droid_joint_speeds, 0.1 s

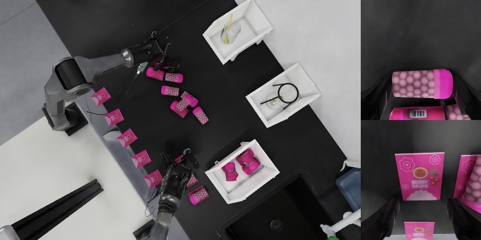R joints 33 106 -61 7 59 32, 231 -120 21, -16 1 -99, -3 -100 0, 60. L joints -5 125 -90 7 53 -44, 448 276 15, 14 10 -98, 57 -82 0, 73. Camera 336 -26 935, 4 6 -100, 82 -57 0

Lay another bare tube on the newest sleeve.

[-0.27, -0.56, 0.34, -0.14, 0.15, -0.17, 0.40, -0.04, -0.17, -0.17, -0.08, 0.36, 0.20, 0.40]
